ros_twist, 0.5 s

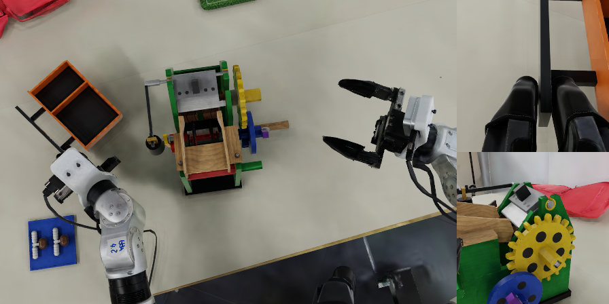R 317 -174 207, 55 83 11, 84 -55 -1, 81. L 413 243 50, 80 48 -36, 51 -86 -1, 5. Camera 149 32 835, 24 -7 -97, -27 -96 0

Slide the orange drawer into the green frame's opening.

right_twist: {linear: {x: 0.000, y: 0.000, z: 0.000}, angular: {x: 0.00, y: 0.00, z: 0.00}}
right_gripper: {position: 0.082}
left_twist: {linear: {x: -0.029, y: -0.050, z: -0.021}, angular: {x: 0.00, y: 0.14, z: -0.68}}
left_gripper: {position: 0.000}
